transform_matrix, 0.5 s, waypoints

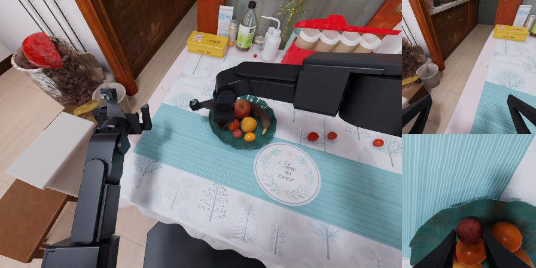R 572 -52 42, -2 -2 -100, 100 -3 -2, 35. L 559 235 140, 94 0 -34, 0 -100 0, 99. Base. Camera 217 23 568, 50 0 -87, 0 -100 0
right matrix: 0.027 0.999 -0.017 0.572 0.999 -0.027 -0.018 -0.052 -0.019 -0.016 -1.000 0.042; gripper: 0.035
left matrix: 0.343 0.003 0.939 0.559 0.003 -1.000 0.003 0.235 0.939 0.002 -0.343 0.140; gripper: 0.099
base: 0.000 0.000 0.000

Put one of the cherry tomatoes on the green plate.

right matrix: 0.035 0.999 -0.009 0.572 0.999 -0.035 -0.029 -0.152 -0.029 -0.008 -1.000 0.099; gripper: 0.061
left matrix: 0.343 0.004 0.939 0.559 0.004 -1.000 0.003 0.235 0.939 0.003 -0.343 0.140
